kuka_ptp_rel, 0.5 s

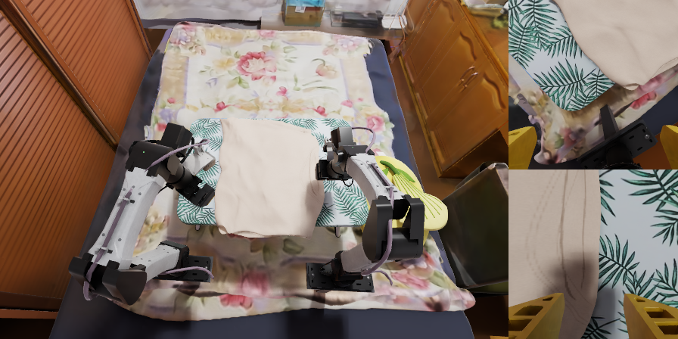R joints 5 88 61 -46 1 2, 326 -227 373, 29 3 -96, 7 -100 -1, 43. L joints -13 65 75 -86 6 22, 189 201 503, 20 -15 -97, -57 -82 1, 93. Camera -140 8 1198, 50 3 -87, 6 -100 0

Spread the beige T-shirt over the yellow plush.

R: PTP_REL {A1 -0.04, A2 7.65, A3 -0.07, A4 7.38, A5 0.53, A6 0.85}
R: GRIP(51.2)
L: PTP_REL {A1 0.02, A2 0.05, A3 0.01, A4 0.00, A5 -0.04, A6 0.01}
L: GRIP(94.0)
